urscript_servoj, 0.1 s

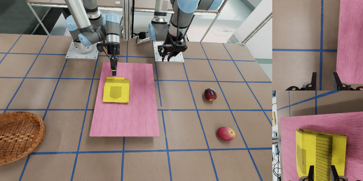R joints 127 -80 146 -200 -116 115, 372 -73 142, 74 1 -67, -67 -2 -74, 29. L joints -90 -66 -127 -77 90 -2, 309 238 219, -1 0 -100, 2 -100 0, 28. Camera 812 22 706, -50 6 -87, 2 100 6
servoj([2.2165, -1.3942, 2.5430, -3.4875, -2.0307, 2.0015]) # right
rq_move(172) # right
servoj([-1.5772, -1.1514, -2.2188, -1.3473, 1.5754, -0.0308]) # left
rq_move(172) # left

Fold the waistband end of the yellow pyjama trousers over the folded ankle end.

servoj([2.2175, -1.4625, 2.5356, -3.3864, -2.0197, 2.0144]) # right
rq_move(173) # right
rq_move(173) # left
